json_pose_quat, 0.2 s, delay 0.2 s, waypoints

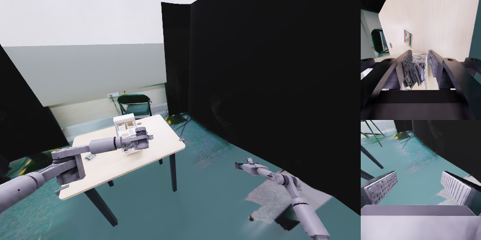R 610 -433 -32, 75 0 -66, 1 -100 1, 81. L 676 243 124, 60 21 -78, -72 -28 -63, 32. Base. Camera 49 -3 705, 84 0 -54, 0 -100 -1
{"right": {"position": [0.610, -0.433, -0.032], "rotation": [0.002, 0.910, 0.006, 0.414], "gripper": 0.081}, "left": {"position": [0.676, 0.243, 0.124], "rotation": [0.271, -0.775, 0.536, -0.197], "gripper": 0.032}, "base": [0.000, 0.000, 0.000]}

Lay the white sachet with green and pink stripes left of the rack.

{"right": {"position": [0.610, -0.434, -0.032]}, "left": {"position": [0.673, 0.240, 0.133], "rotation": [0.265, -0.778, 0.534, -0.197], "gripper": 0.036}}
